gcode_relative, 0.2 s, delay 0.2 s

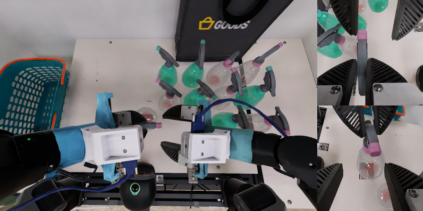R 180 -45 212, 20 79 -58, 96 -5 26, 59. L 188 21 234, 28 -56 -78, -95 -7 -30, 12. Camera 140 -26 583, 28 1 -96, 1 -100 -1

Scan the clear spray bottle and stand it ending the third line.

T1 G91 G1 X3.1 Y12.2 Z-6.2 A-0.6 B0.6 C1.6 S59.4
T2 G91 G1 X0.0 Y0.0 Z0.0 A0.0 B0.0 C0.0 S0.0
